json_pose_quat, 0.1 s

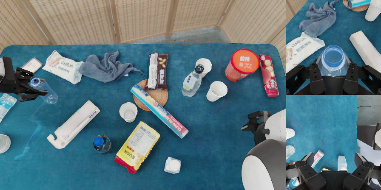R 329 -257 316, -2 0 -100, -100 0 2, 85. L 521 430 136, 26 -56 -79, -89 -46 3, 44. Camera 242 12 856, 36 3 -93, 9 -100 0
{"right": {"position": [0.329, -0.257, 0.316], "rotation": [0.007, 0.706, -0.709, -0.008], "gripper": 0.085}, "left": {"position": [0.521, 0.430, 0.136], "rotation": [0.182, 0.810, -0.486, 0.272], "gripper": 0.044}}

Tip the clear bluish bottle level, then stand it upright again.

{"left": {"position": [0.530, 0.436, 0.126], "rotation": [0.174, 0.808, -0.478, 0.296], "gripper": 0.004}}
